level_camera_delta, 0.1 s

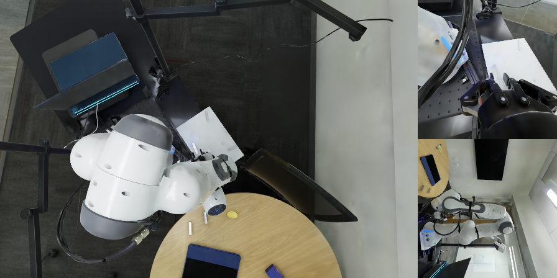R -59 1021 50, -25 75 61, 92 -1 38, 33. Camera 1067, -1 99 12, 100 1 0

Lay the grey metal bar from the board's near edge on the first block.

R494494506501500501500
